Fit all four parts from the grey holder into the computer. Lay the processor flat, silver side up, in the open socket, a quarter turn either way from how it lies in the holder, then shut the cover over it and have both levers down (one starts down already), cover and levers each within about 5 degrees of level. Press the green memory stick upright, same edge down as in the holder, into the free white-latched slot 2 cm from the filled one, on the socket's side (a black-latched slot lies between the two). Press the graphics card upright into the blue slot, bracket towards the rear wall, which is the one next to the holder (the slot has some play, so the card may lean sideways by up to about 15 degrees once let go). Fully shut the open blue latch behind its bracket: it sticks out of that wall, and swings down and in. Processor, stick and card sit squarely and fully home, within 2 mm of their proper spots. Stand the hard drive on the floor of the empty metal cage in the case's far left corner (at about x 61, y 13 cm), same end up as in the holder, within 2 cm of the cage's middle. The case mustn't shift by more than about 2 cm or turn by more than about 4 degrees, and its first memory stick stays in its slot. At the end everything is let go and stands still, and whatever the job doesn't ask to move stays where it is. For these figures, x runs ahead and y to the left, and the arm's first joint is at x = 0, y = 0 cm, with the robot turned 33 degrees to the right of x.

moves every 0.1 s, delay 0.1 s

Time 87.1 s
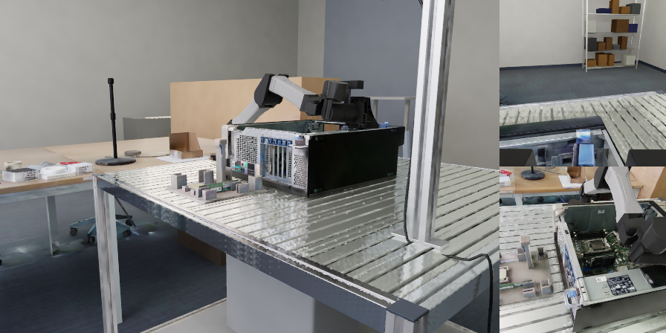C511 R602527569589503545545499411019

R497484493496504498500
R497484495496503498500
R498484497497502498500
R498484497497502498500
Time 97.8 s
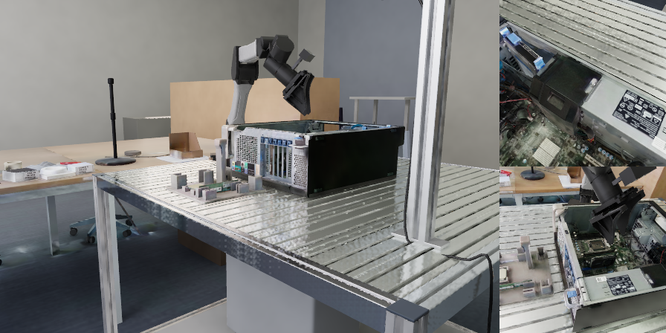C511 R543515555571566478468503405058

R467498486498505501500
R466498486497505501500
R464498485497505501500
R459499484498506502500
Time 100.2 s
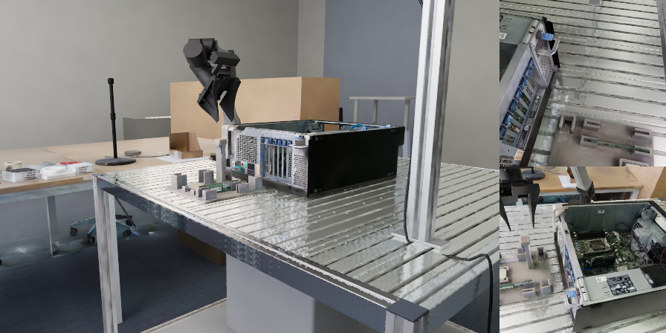C511 R480519535554568450434497425058

R463520485500505502500
R463525486501505502500
R465529487501505503500
R462535485502506503500
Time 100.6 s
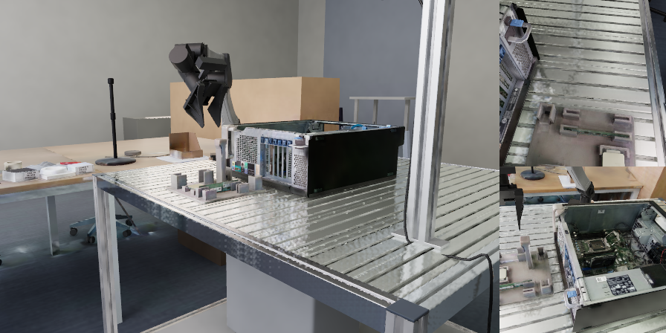C511 R470523532550568447429497429058

R462544486503506503500
R463550487505506503500
R468551489505506503500
R475542492505504503500
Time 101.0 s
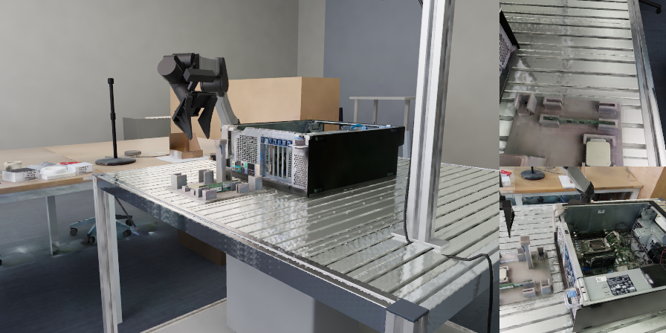C511 R462533529547569446426498433058

R482539494504503503500
R485538495505503503500
R486538495505503503500
R488540497506503502500
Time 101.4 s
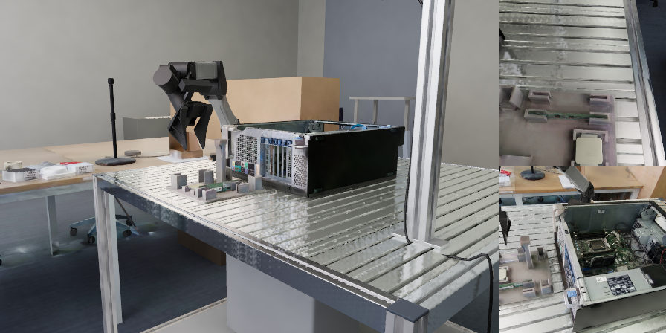C511 R459539527545571445425497434058

R489538497505503502500
R490534498505502502500
R490533500506502501500
R490534499506502501500
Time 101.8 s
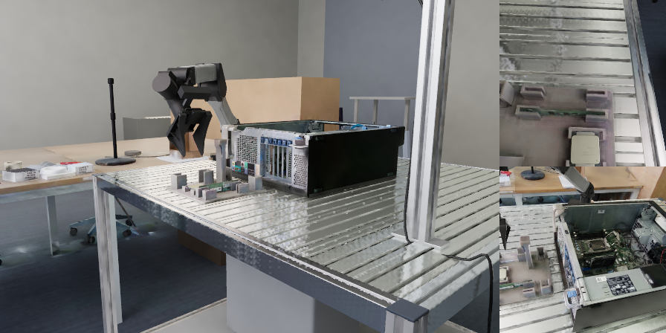C511 R459543525544571446424497434058

R491531498505502502500
R491527497504502502500
R490521498503503502500
R490518498502503502500
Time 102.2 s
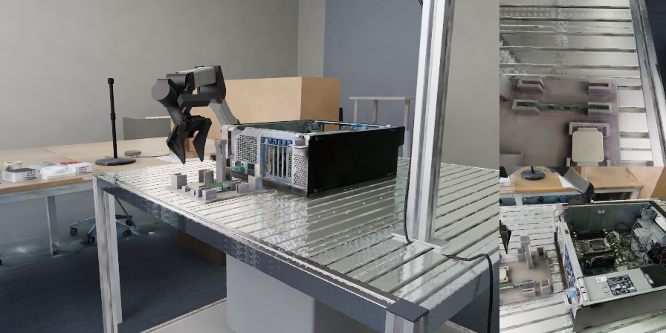C511 R458548526545573448424500435058

R490518498502502502500
R491519500503502501500
R491519501503502501500
R492519501503502501500
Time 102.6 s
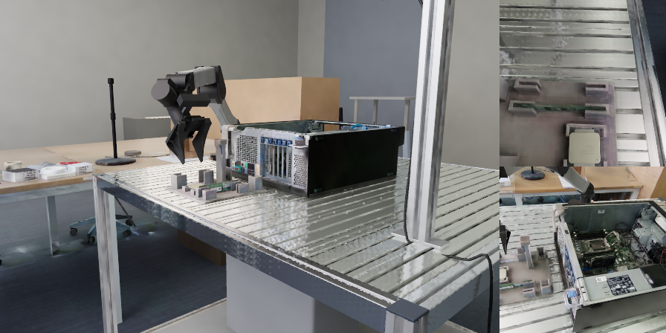C511 R458548525544573447424499435058

R494518501503502501500
R495515502504502501500
R496511502503501500500
R497504501
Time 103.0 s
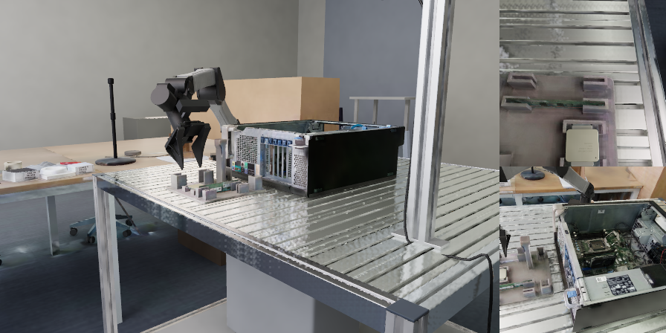C511 R457552525543575449424499435058

R498496500
R498492499
R499492499
R499492498
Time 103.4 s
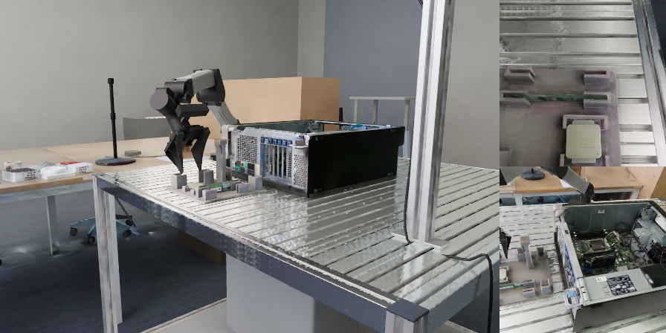C511 R457554526543575450423501436058

R500492497
R500493497
R500495498
R500497499
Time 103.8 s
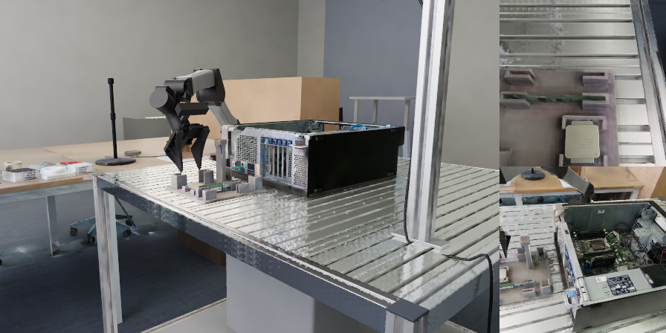C511 R456553525543575450423500436058

R500497499
R501498500
R501498500
R501498500
R500498500
R500498500
R500498500
hold
R500498500
R501498500
hold
R507507492
R511513487
R512515486500499500500
R514523487
